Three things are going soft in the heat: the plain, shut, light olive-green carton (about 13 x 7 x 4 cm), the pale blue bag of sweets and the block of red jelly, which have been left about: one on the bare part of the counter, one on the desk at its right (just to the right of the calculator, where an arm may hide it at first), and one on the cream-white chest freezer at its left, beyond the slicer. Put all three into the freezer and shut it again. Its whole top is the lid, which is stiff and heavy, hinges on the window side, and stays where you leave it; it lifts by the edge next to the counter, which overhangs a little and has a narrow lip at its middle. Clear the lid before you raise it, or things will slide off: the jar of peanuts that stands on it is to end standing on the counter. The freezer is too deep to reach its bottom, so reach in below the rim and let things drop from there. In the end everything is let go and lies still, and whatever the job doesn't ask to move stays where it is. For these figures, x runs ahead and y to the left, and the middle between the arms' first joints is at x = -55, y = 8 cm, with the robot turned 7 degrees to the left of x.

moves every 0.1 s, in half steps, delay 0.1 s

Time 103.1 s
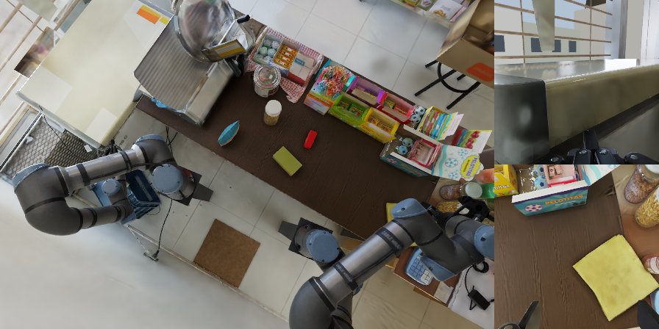C580 R666749248517597520576500435087 L324851345478506597598498522001

L488404509492492486500
L485396512492490486500
L482390514490490487500
L478386515490490487500
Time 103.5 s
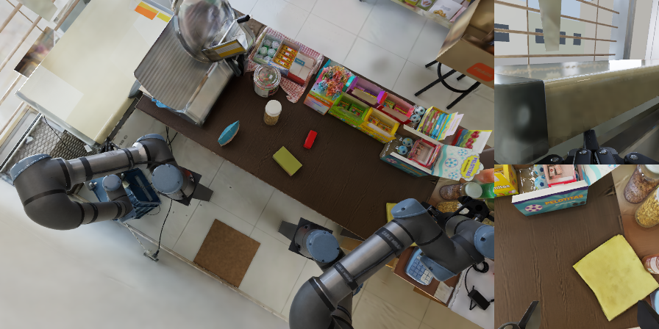C580 R666749248517597520576500435087 L323841346476510596597493525001

L474384517490488487500
L471384518490488487500
L469382519490488487500
L467382519490488487500
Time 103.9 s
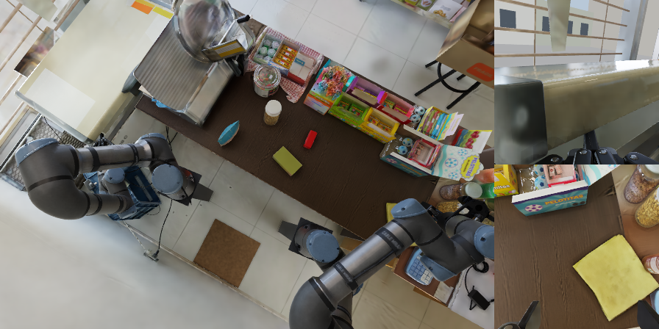C580 R666749248517597520576500435087 L321828348473517595595488529001

L465380520491488488500
L463380521489490489500
L463380521489490487500
L461382522489490487500
